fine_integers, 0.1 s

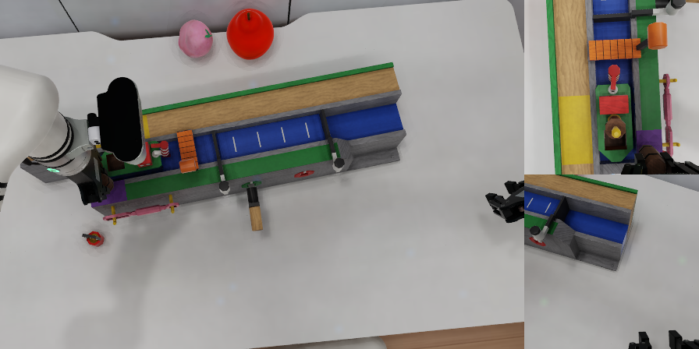R 291 -315 171, 32 14 -94, 41 -91 0, 28. L 384 261 151, 1 0 -100, -100 -7 -1, 22. Camera 165 48 932, 25 -3 -97, -12 -99 0
29100,-31548,17122,-29515,-6409,-5359,2789,38403,26104,15079,-22930,21368,-53,2249

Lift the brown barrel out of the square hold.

29108,-31551,17124,-29514,-6434,-5373,2754,37674,26375,14671,-23016,21343,36,0
